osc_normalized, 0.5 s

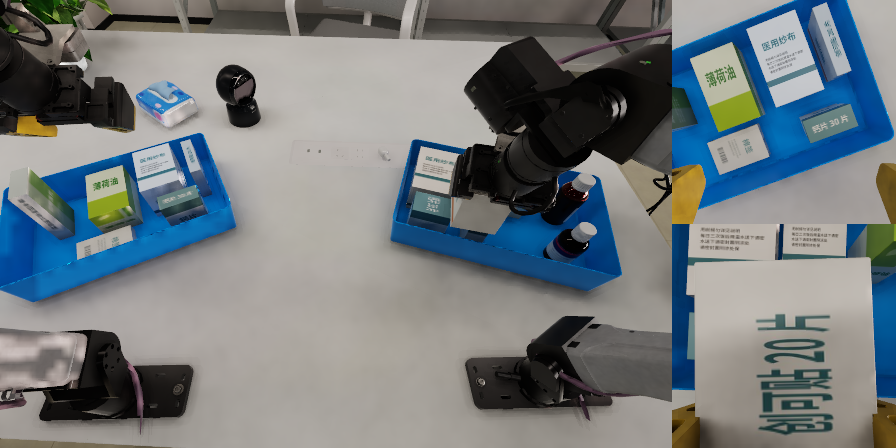R 228 -237 178, 43 -12 -89, -25 -97 1, 64. L 289 328 255, 41 5 -91, 9 -100 -1, 90. Camera -82 -1 540, 58 -2 -82, -2 -100 1

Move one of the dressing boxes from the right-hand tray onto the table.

[0.067, 0.373, -0.018, -0.020, 0.003, 0.016, 0.53, 0.019, -0.081, -0.171, -0.013, 0.075, 0.113, -0.90]
